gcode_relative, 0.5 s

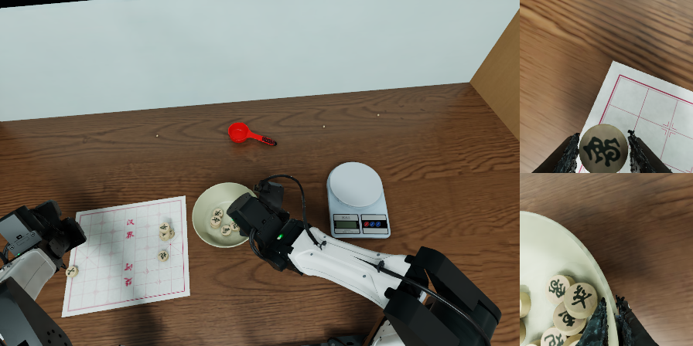R 322 -28 101, 66 9 -74, -14 -96 -24, 8. L 337 454 71, 58 27 -77, 43 -90 0, 25. Camera 23 -15 813, 50 -3 -87, -10 -99 -2

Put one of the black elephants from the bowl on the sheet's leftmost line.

T1 G91 G1 X0.0 Y0.0 Z0.0 A0.0 B0.0 C0.0 S0.0
T2 G91 G1 X0.0 Y2.8 Z-16.2 A0.2 B-0.3 C-0.5 S22.3
